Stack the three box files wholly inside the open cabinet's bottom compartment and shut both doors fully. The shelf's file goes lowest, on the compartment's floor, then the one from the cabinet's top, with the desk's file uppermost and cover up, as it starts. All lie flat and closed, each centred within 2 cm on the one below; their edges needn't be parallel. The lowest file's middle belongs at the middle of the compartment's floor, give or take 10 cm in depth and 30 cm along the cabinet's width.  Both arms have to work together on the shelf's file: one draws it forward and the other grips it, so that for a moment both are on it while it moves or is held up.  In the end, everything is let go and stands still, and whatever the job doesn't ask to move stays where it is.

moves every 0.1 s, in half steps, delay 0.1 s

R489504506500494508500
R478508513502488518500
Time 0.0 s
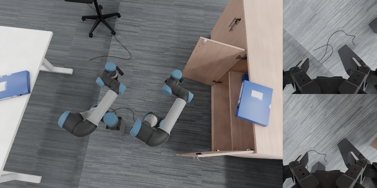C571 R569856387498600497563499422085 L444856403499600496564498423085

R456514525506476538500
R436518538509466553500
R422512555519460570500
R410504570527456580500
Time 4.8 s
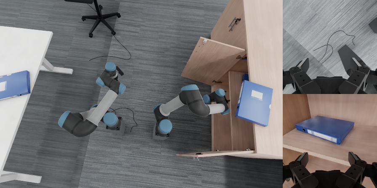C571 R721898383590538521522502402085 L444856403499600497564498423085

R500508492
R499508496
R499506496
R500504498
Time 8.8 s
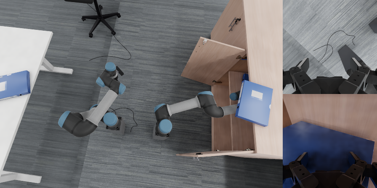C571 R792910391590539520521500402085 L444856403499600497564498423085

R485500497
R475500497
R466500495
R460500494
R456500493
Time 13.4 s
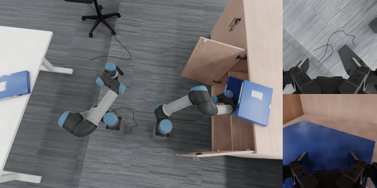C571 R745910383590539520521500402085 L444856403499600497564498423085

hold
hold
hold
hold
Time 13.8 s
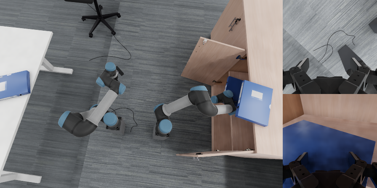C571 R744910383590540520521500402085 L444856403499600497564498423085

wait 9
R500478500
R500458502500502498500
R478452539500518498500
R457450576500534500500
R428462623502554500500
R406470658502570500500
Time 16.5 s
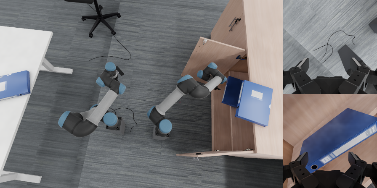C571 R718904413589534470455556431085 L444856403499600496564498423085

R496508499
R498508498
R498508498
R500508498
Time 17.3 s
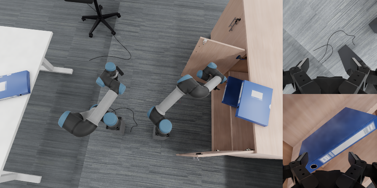C571 R717905413588534469454557432085 L444856403499600496564498423085

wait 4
R504502499509502492500
R506506499516504487500
R510512498531508473500
R514516497543512462500
R516518497554516454500
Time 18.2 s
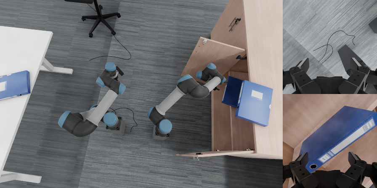C571 R717907413590532469456563436085 L444856403499600496564498423085

R518520496561516449500
R518520496564518446500
R517522494564518444500
R517524494566518443500
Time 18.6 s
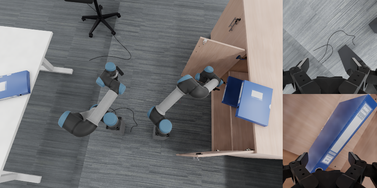C571 R719910413593521470467584456085 L444856403499600496564498423085

R517528492566518443500
R523530491562516446500
R526530488561516449500
R541524483545512462480
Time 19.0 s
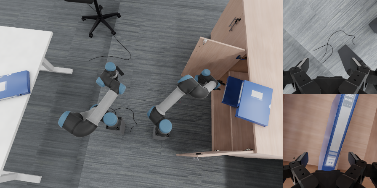C571 R722913412594507467486597483085 L444856403499600496564498423085

R554516476531508473480
R564510472520504486480
R572504471511502492490
R572502473505502497489
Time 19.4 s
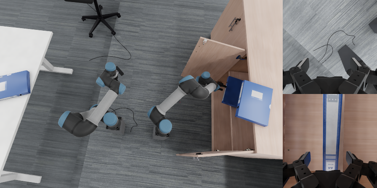C571 R727916410593501464498600498070 L444856403499600496564498423085

R568500474
R551498481
R534498489
R521498494502500498460
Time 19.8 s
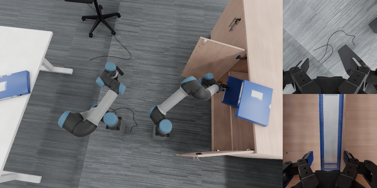C571 R734916407593500463499600499065 L444856403499600496564498423085

R512498498502500498460
R506498501502500498460
R504498501
R502500502500500500460
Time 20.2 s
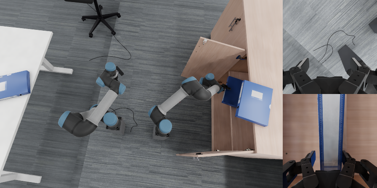C571 R737916406593500463500600500048 L444856403499600496564498423085

R502498502500500500460
R500498502500500500464
R500498500500500500464
R500500500500500500464
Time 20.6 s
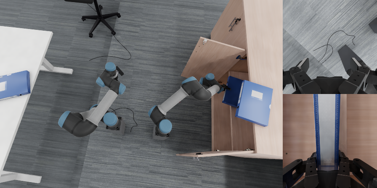C571 R737916406593500463500600500036 L444856403499600496564498423085

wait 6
R490480502
R480462502
R430456508
R383452516
R341458523
R315466526
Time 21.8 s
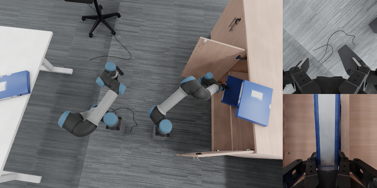C571 R731912407593500463500600500036 L444856403499600496564498423085

R331472523
R355478520
R400482512
R438486507
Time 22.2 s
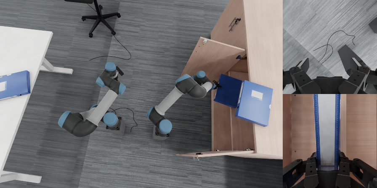C571 R711910410593500463500600499036 L444856403499600496564498423085

R466488505
R482490502
R492492502
R498494500
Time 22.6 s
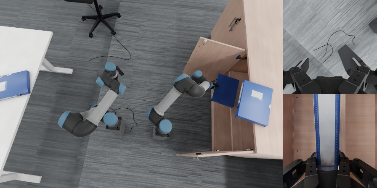C571 R705909410593500463500600500036 L444856403499600496564498423085

R502496500
R506500501
R506500501
R506502501
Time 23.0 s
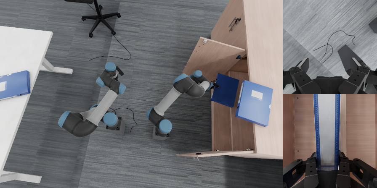C571 R704908410593500463500600500036 L444856403499600496564498423085

R506502499
R504504499
R502504500
R500504500
R500504500
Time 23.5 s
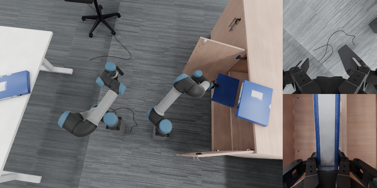C571 R705908410593500463500600500036 L444856403499600496564498423085

R500504500
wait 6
R476494503500490500490 L517500515501498496500
R455490507500480500490 L535498530502496491500
R407476515500458500490 L572498561507494482500
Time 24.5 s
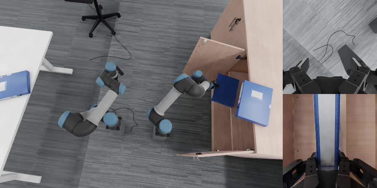C571 R704909410593500464500600500036 L444857403500600497564498423085

R366464524500438500490 L604496587509490474500
R325452532502418500490 L638494612512488467500
R294444539502406500490 L662492632514486460500
R274440543502398500490 L679492643513486454500
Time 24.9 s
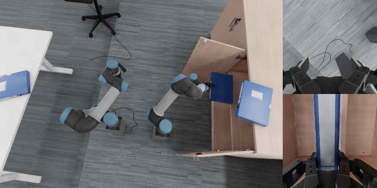C571 R691906413599500486499600499036 L455856412509600500567494426085

R261438548502394500490 L688494647515486452500
R254438555502390500490 L694496648514488448500
R251438560502390500490 L696496647512490449500
R252440566502390500490 L699498643511492447500
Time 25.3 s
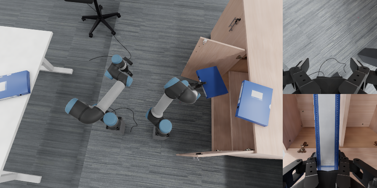C571 R665899419596501529499600499036 L477856430528596507569485429085

R253440572502390500490 L701500640511494445500
R255440579502392500490 L704504635509496443500
R258442583502392500490 L707508633508498439500
R270444582500398500490 L711516624507500437500
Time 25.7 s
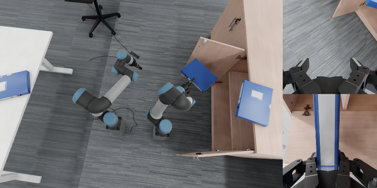C571 R636892428573501568499600500036 L501856447548587512566473430085

R284448580500404500490 L714522617507502433500
R323458563500422500490 L717536602506508429500
R359466550500438500490 L719548589507514425500
R404476530500458500490 L703564564505520423500
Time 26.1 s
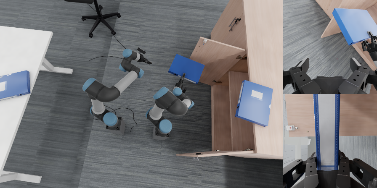C571 R611886438541501591499600500036 L526858462570570514557458429085

R441484518500474500490 L688578541505524425500
R467488509502486498490 L646578515503524436500
R483492506502494498490 L610574498504522448500
R492492502 L570554492503516467500
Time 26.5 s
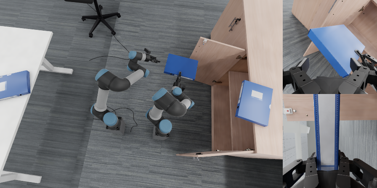C571 R602884441528501596499600499036 L549866469589545509536445424085

R494494501 L541536490502512479500
R496494501 L521522494502506489500
R498496500 L511512496501504496500
L507506496
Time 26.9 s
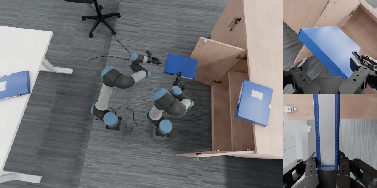C571 R601883441527500596500600500036 L555871468594535505525443422085

L505504497
L504502499
hold
hold
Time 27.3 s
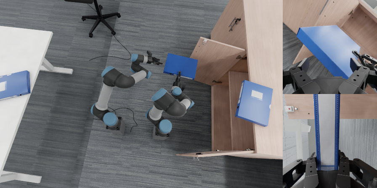C571 R601883442527500596500600500036 L555872467594534504524443422085

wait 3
L500504500489498496500
L502508500480496492500
L506516501462492485500
L511522502448490478500
L511528502437488472500
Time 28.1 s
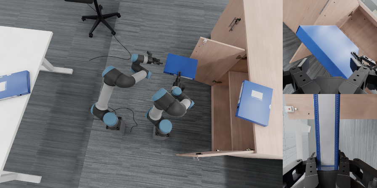C571 R601883441527500596500600500036 L556873467595532502523436427085

L511532504428486470500
L511534504424486469500
L511536504422484469500
L511536504422484467500
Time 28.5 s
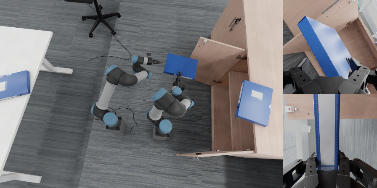C571 R601883441528500596500600500036 L559876467598521500518416449085

L511538504422484467500
L517536503424486469500
L525534503426486468500
L542526504444490477480
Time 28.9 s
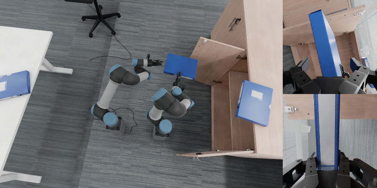C571 R601883441528500596500600500036 L560881468600508502508402480085

L556518503462494483480
L568510504478496490480
L576506503489498494490
L574502503495498497495
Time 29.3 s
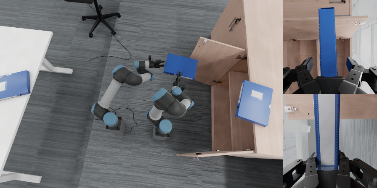C571 R601883441528500596500600500036 L566883468600501505501400499067

L570502504
L552502504
L533502503
L519502502500500500460
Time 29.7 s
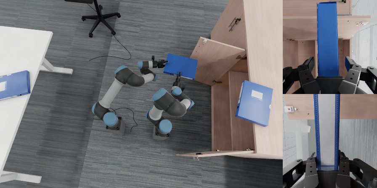C571 R601883441528500596500600500036 L574883469600500505500400500065

L508502500500500500460
L504502501498500500460
hold
L498500500500500500460
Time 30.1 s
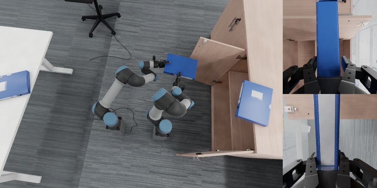C571 R601883441528500596500600500036 L577883469600500505500400500043

L496500499500500500464
L496498499500500500464
L496498499500500500464
hold
